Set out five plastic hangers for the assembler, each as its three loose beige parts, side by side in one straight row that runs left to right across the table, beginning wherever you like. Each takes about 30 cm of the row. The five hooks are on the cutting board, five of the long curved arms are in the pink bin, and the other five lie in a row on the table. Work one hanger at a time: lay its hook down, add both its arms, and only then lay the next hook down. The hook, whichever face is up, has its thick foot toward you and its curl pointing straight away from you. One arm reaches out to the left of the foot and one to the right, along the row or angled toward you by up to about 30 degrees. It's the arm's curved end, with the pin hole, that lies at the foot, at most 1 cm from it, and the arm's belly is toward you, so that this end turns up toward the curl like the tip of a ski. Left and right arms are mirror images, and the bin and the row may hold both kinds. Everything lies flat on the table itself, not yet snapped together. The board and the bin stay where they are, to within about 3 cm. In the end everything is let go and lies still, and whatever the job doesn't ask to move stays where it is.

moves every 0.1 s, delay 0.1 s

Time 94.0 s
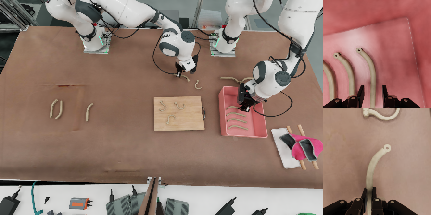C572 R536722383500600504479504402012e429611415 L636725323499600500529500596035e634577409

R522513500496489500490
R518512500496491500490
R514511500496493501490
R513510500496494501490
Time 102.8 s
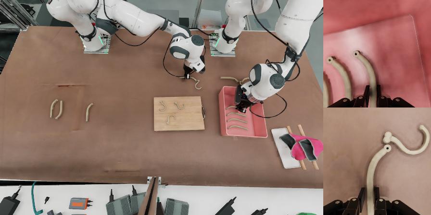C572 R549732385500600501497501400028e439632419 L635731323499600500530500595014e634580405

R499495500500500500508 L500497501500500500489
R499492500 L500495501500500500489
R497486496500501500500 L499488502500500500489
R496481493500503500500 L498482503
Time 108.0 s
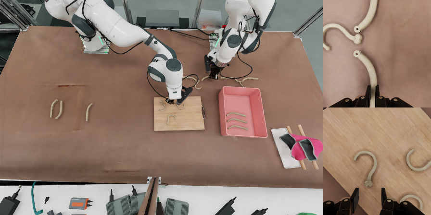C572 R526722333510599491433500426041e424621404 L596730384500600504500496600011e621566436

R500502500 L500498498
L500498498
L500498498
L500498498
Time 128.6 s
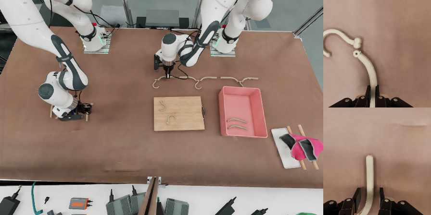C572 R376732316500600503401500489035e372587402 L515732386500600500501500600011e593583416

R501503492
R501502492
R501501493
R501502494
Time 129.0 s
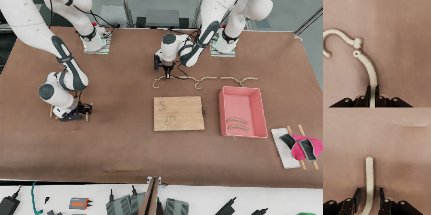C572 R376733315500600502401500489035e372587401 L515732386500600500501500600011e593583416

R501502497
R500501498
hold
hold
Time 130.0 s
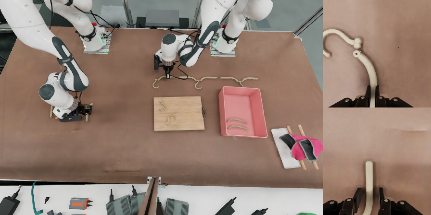C572 R376733314500600500401500489027e372588401 L515732386500600500501500600017e593584416

R500499501500500500481 L500498500500500500518
R500497501500500500489 L500495500500500500505
R500494501500500500489 L500493500
R502488502500501500489 L504487498
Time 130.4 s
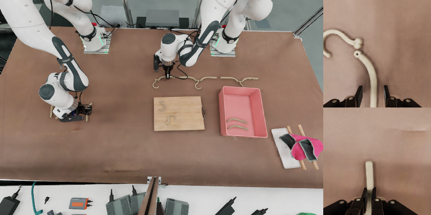C572 R376733314500600500401500489012e372588401 L515732386500600500501500600041e593584416

R504481504 L507481497
R511473510500505500490 L517475492500502500500
R517466517500508500490 L526468487500503500500
R526466527501513501490 L536466482501505501484
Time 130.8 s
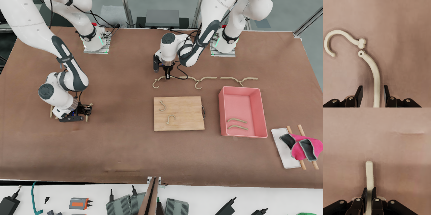C572 R378731313501600499400500492012e372587402 L515730383501600499501501600041e594583416

R532469537502515501490 L543467481501505501484
R536477544502517501490 L549472482502506501485
R535484546502518501490 L552476484502506501500
R532489547502519501490 L551478486502506501500
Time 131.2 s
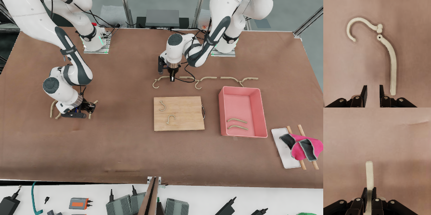C572 R388725318501600499400501508012e376582407 L524724374501600499505501600025e600579418

R530491544501519501490 L550480486501506501500
R530491542500519500490 L549480486501506501500
R530491540499519500490 L548480486501506501500
R531490540499519500490 L547480486501506501500
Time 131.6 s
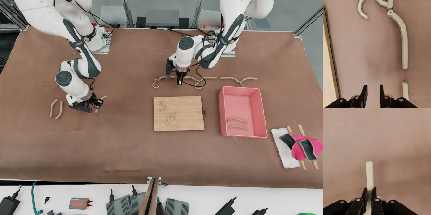C572 R400725328500600501404500527012e380579412 L536720366501600500510500600025e606575419

R530490539499520501490 L548480486500506501500
R531490539499520501490 L548480486500506501500
R531490539499519500490 L548480486500506501500
R530490538499519500490 L548480485501506501500
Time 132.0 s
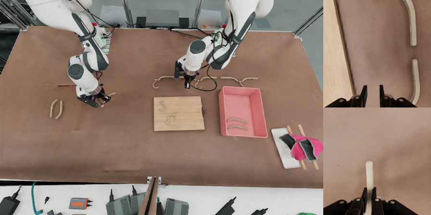C572 R411725336500600501411500546012e383577416 L547717358500600500515500599025e611573421

R529490538499519500490 L549480485501506501500
R529490538499519500490 L549481484500506501500
R530490538499519500490 L548481484500506501500
R530490537499519500490 L547482485500506501500
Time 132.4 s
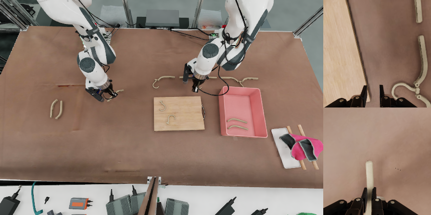C572 R422725345500600501422499563012e387576420 L559714350500600500520500598025e615571422

R530490537499519500490 L546481486500506501500
R529490537499519500490 L546481486500506501500
R529490536499519500490 L545481485501506501500
R529490536499519500490 L544481485501506501500
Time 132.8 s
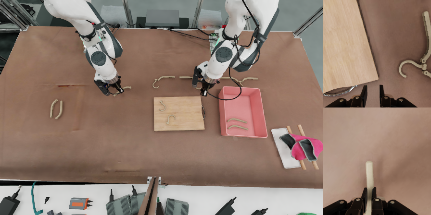C572 R433725354500600501437499577012e390575423 L571711342501600500525500597025e619570423

R529491536499519500490 L543481483501506501500
R529491536499519500490 L541481481501506502500
R529491536499519500490 L540481481501506502500
R529491536499519500490 L540482480500506502500
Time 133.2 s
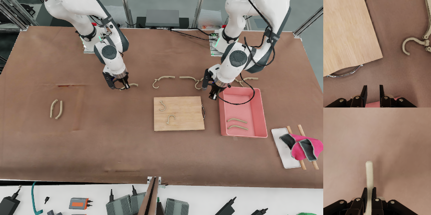C572 R445725362500600501454498589012e394575426 L584707335502600500530499596025e622570424

R530491535498519500490 L540483480500506502500
R530491535498519500490 L539486480501506502500
R530491534499518500490 L539490480501507502500
R529493533499518500490 L538493479501507503500
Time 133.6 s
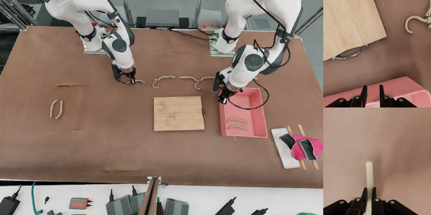C572 R456724372500600501473499596012e397575429 L596704327502600499534500594025e624570423

R530495531499518500490 L537497477501507503500
R528501527499517500490 L537501476502506503500
R527506524499515500490 L536504474502506503500
R522512517499511500490 L534511474502506503500
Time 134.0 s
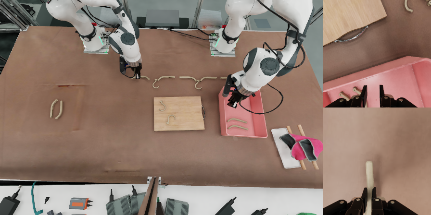C572 R465724381500600501492499600012e400575432 L609702320503600499539500592025e627571421

R517517512499508500490 L534516474502507503500
R512519506499506501490 L533521474502507503500
R509518503499504501490 L533524474501507503500
R506514501 L533525473501506502500
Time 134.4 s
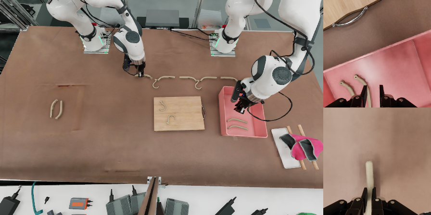C572 R469728386500600501501499600012e404576432 L619706313502600500543499590025e630574414

R505510499 L534525472500507502500
R503506499 L534524470499507502500
R503502499 L535524469499507502500
R502501499 L534524469498507502500
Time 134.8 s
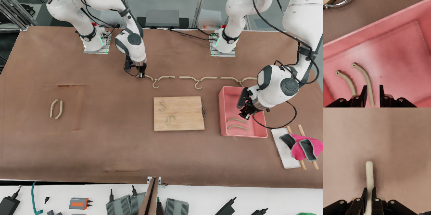C572 R470731386500600501503499600012e406578431 L629712307501600502547497588025e634579406

L532522471498507502500
L525518476498506502500
L520516479498505502500
L516513482498505501500
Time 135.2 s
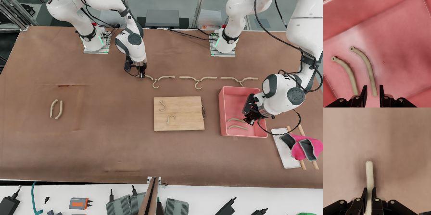C572 R471731386500600501503499600012e406578431 L638719301501600503550497586025e638585399

L514511484498504501500
R500501498 L512509487498504501500
R499501498 L510507489498504502500
L509507491498504502500
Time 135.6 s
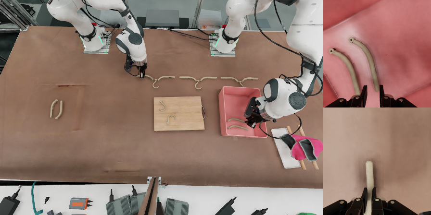C572 R471731386500600500503500600012e407578431 L642722297501600503552497586025e639588396

L508508492498503502500
L507509493498503502500
Re502500504 L507509493498503501500
Re502500505 L506508493497503501500
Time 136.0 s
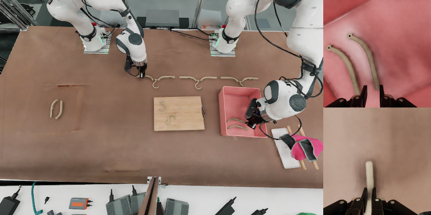C572 R471731386500600500503500600012e407579431 L643724296501600503552497585025e640590395

L505505493497503501500
R501499502 L504503494497503502500
R501499502 L503501495498503502500
L503500495498503502500
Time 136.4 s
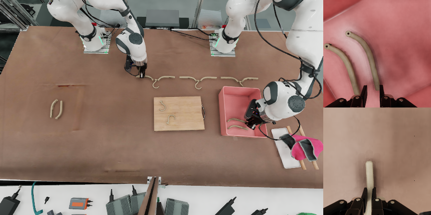C572 R471731386499600499502501600012e408579432 L644726296501600503553497585025e640591394

L503500495498503502500
L503500496498502502500
L502500496498502502500
L500500498
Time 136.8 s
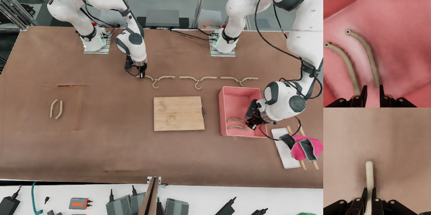C572 R471731386500600500503501600012e408579432 L645726295501600502554498584025e641591394

L497500499
L496500500
L496500500
L497500501
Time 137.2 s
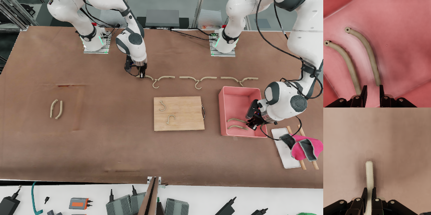C572 R471731386500600500503500600012e408579432 L645726294500600501555499583025e642592394

L498500501
hold
hold
hold
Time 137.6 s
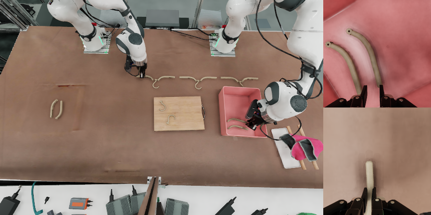C572 R471731386500600500503500600012e408579432 L644726294500600501555500584025e642592394

R501500501
R503501502
R504502502
R505503503
R504505502500501500490
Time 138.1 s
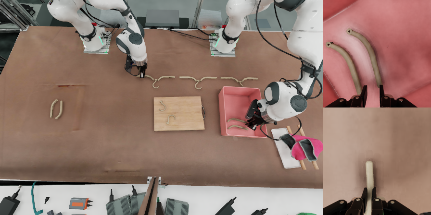C572 R472731386500600500502500600012e408579432 L644726294499600501555500584025e642592394

R503506502
R502506501
R502506500
R502506500
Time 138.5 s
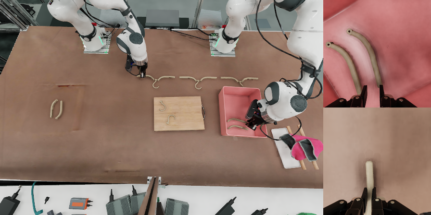C572 R472731387500600500502500600012e408579433 L644726294499600501555500584025e642592394

R502505499
R502504499
R502503499
R502502500
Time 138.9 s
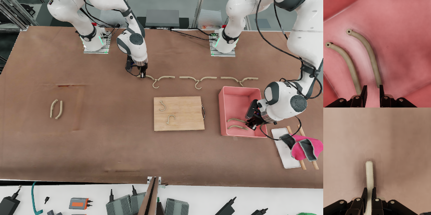C572 R472732387500600500502500600012e409579432 L644726295499600501555500584025e642592394

hold
hold
hold
hold
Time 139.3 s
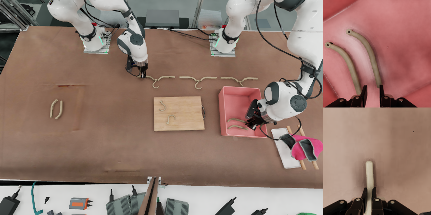C572 R473733386500600500503500600012e410580432 L644726295499600501555500584025e642592394

hold
R500499500500500500530
R500499500500500500530
R500498500500500500530
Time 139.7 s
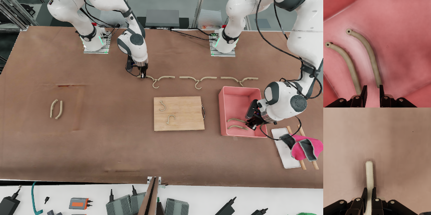C572 R473733386500600500503500600017e410580432 L644726295499600501555500584025e642592394

R500497501500500500519
R499494501501500500508
R499491501
R500485498501497500500
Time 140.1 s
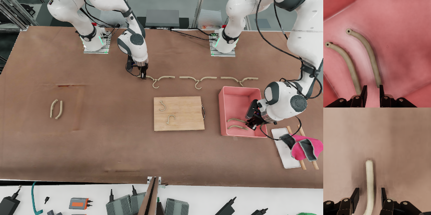C572 R473733386500600500503500600041e410580432 L644726295499600501555500584025e642592394

R500479496501494500500
R503472491501487501500
R503468486501480501500
R505470480501475502500
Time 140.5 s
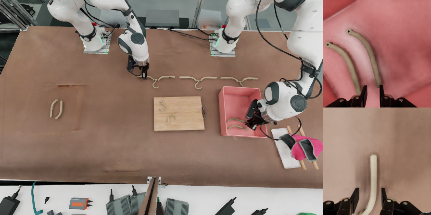C572 R476730385501600499498501600041e409579432 L644726295499600501555500584025e642592394

R504475475501472502500
R504483473501470502500
R505490472500469502500
R506496471500468503500
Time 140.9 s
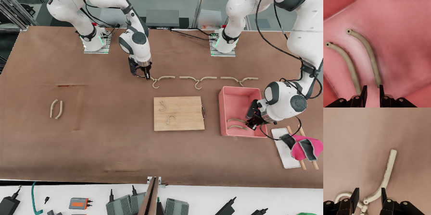C572 R480723379502600500473500596041e407579431 L644726295499600501555500584025e642592394

R507501471500468503500
R509504470500468503500
R509505469500468503500
R509505468499469503500
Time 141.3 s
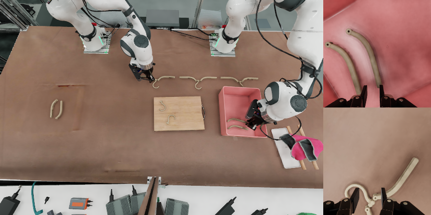C572 R483721372503600500446501584041e408581427 L644726295499600501555500584025e642592394

R509504468499469503500
R509504468500469503500
R509503468500468503500
R509503468500468503500
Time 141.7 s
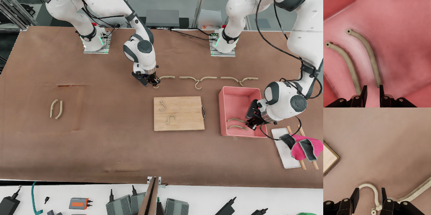C572 R488722365503600500425502566041e410585422 L644726295499600501555500584025e642592394

R510503467500468503500
R510503468500469503500
R510503467499469503500
R509504467499469503500
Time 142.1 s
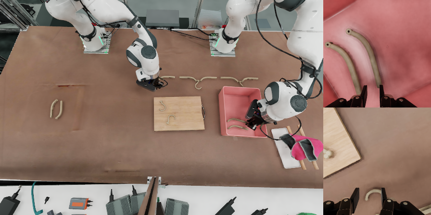C572 R492722357503600501409502541041e412589417 L644726295499600501555500584025e642592394

R509504467499468503500
R509504467500468503500
R509503467500469503500
R509503467500470503500
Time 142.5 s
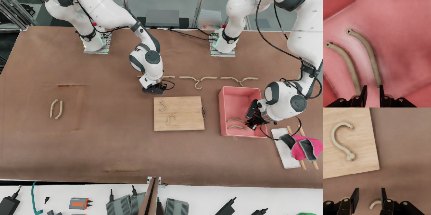C572 R497722350503600500401502512041e413595413 L644726295499600501555500584025e642592394

R508503468499472503500
R505504473499477503500
R503504476500480503500
R501504480500483503500
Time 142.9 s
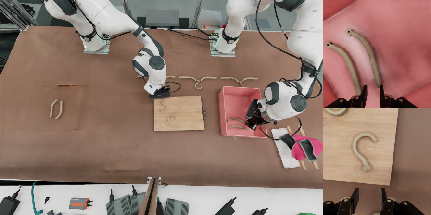C572 R501722343502600500401502488041e415600408 L644726295499600501555500584025e642591394

R500503481500485503500
R499502482499486503500
R496502485499489503500
R496502485500489503500
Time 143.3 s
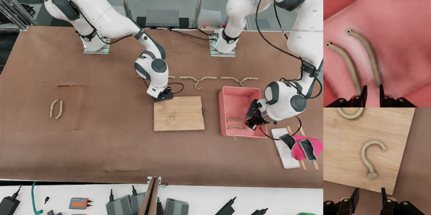C572 R503722340502600500403502476041e416604406 L644726295500600501555500584025e642591394

R496502485500489503500
R496502485500489503500
R495502486500491502500
R493503489500494503500
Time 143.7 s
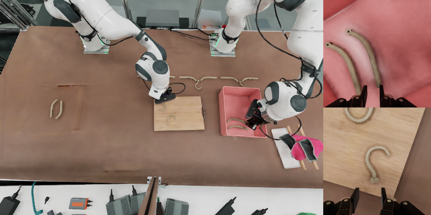C572 R504722338502600501405502469041e416606405 L644726295500600501555500584025e642591394

R492502491500495503500
R491502492500496503500
R491501492499496503500
R493501493500497502500
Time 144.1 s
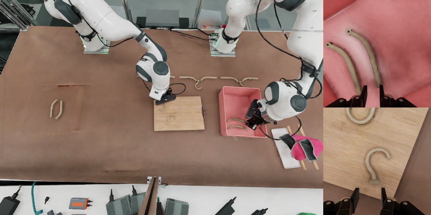C572 R504723337501600501406501466041e417607404 L644726295500600501555500584025e642591394

R495501495
R498501498
hold
R501500502
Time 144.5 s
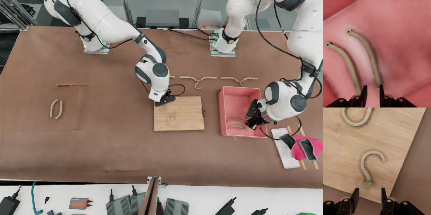C572 R502723335500600501407500464041e416608403 L644726295500600501555500584025e642591394

R501500502
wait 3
R502503498
R504506495499499500500
R504506495
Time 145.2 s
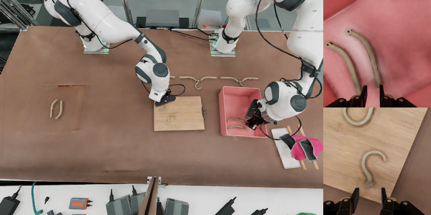C572 R502723336500600501407500464041e416608403 L644726295500600501555500584025e642591394

R505509495
R505510496
R504508497
R504508498
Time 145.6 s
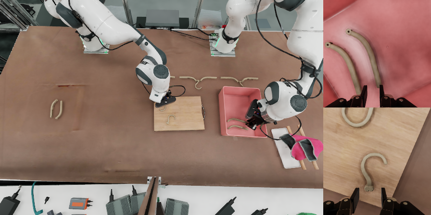C572 R503725335500600501407500464041e416610402 L644726295500600501555500584025e642591394

R503507498
R503507498
R503507498
R504507497
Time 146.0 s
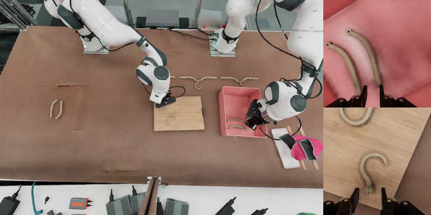C572 R503727335499600501407500464041e417612402 L644726295500600501555500584025e642591394

R504506497
R504504497
R504503497
R504502497
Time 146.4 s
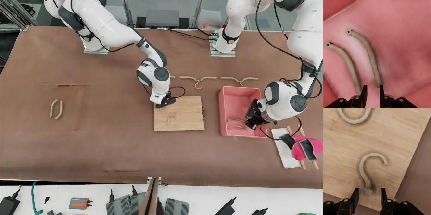C572 R503729335499600502407500464041e417612402 L644726295500600501555500584025e642591394

R504501497
R504501497
R504501497
R503502497
R501502497
